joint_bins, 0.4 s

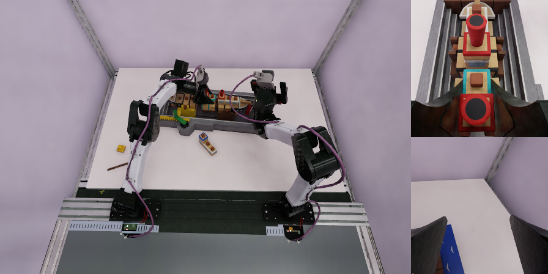R joints 22 100 54 49 50 -23, 469 -264 214, 88 -47 3, -44 -82 36, 85. L joints -17 141 122 -34 72 52, 485 2 112, -9 -96 -27, -100 10 0, 31. Camera -168 6 935, 48 2 -88, 2 -100 -2

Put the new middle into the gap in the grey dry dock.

128 128 128 128 128 128 252 119 131 125 136 133 124 0
